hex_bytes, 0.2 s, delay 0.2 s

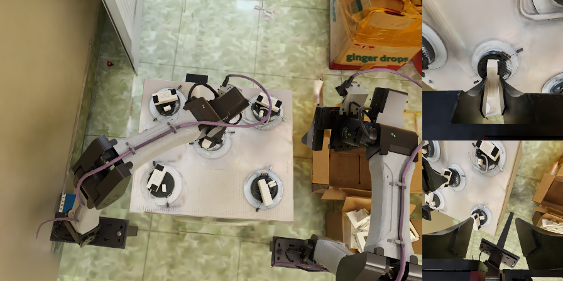R 275 851 230, -38 82 44, 93 35 14, 83. L 3 971 275, 11 95 30, 90 3 -44, 20. Camera 1037, 0 97 25, 100 0 0

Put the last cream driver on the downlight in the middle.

8008008008008008000B07FC7F7807800800800FFF
